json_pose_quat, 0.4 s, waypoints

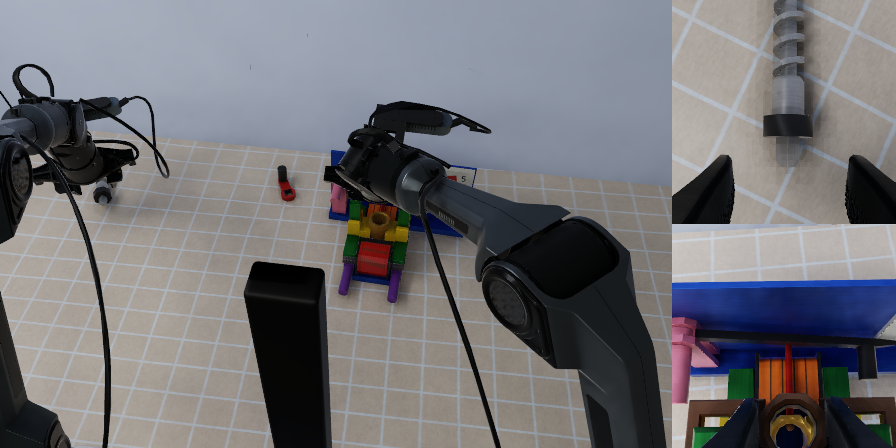R 455 -20 136, 62 -3 -79, -4 -100 1, 30. L 469 435 67, 40 20 -89, 44 -90 0, 47. Camera -191 -49 766, 67 10 -74, 15 -99 0
{"right": {"position": [0.455, -0.020, 0.136], "rotation": [0.010, 0.945, -0.018, 0.327], "gripper": 0.030}, "left": {"position": [0.469, 0.435, 0.067], "rotation": [0.051, -0.947, -0.223, -0.225], "gripper": 0.047}}

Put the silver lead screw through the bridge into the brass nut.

{"right": {"position": [0.450, -0.020, 0.136], "rotation": [0.008, 0.944, -0.023, 0.328], "gripper": 0.017}, "left": {"rotation": [0.053, -0.947, -0.222, -0.227], "gripper": 0.048}}
